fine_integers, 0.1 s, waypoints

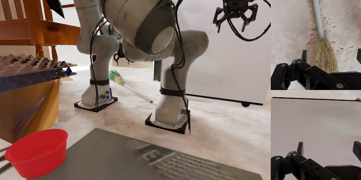R 140 -430 403, 47 1 -88, -2 100 0, 87. L 382 289 193, 3 -5 -100, -65 75 -6, 88. Camera -666 -350 333, 86 43 -29, 44 -90 0
14018,-42997,40329,-319,26553,100,8721,38216,28857,19263,-10932,29309,-849,8760

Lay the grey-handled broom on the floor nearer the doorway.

14018,-42997,40329,-319,26553,100,8721,38806,28848,16810,-12301,29419,-959,8760
